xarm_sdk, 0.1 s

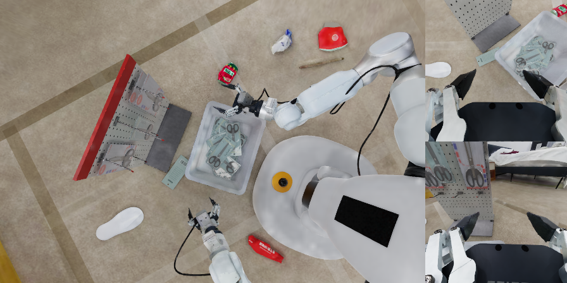R 527 -235 334, 97 2 -25, 1 -100 -2, 95. L 429 213 282, 49 -32 -81, -62 -78 -7, 95. Camera 465 -18 1184, 1 -4 -100, -93 -37 0
right.set_servo_cartesian([526.8, -235.3, 333.9, -176.5, -75.5, -2.6])
right.set_gripper_position(844)
left.set_servo_cartesian([429.1, 212.7, 282.5, -175.2, -35.7, -41.4])
left.set_gripper_position(850)

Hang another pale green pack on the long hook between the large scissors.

right.set_servo_cartesian([517.7, -269.8, 322.2, -179.8, -70.5, 0.5])
right.set_gripper_position(850)
left.set_servo_cartesian([426.3, 192.5, 265.9, -176.0, -32.8, -46.6])
